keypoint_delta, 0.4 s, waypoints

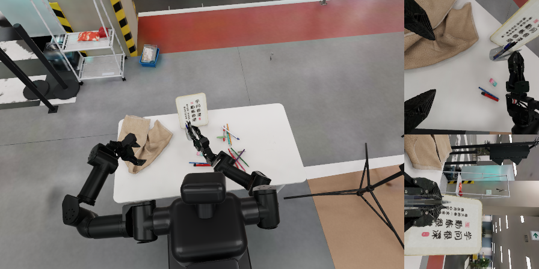R -101 1305 764, -48 4 88, 88 -1 48, 10. L -364 1269 566, 50 82 28, 47 0 -88, 95. Camera 1437, -2 88 48, 100 2 0

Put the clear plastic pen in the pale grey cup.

R500501500504500502496500498 L500500500
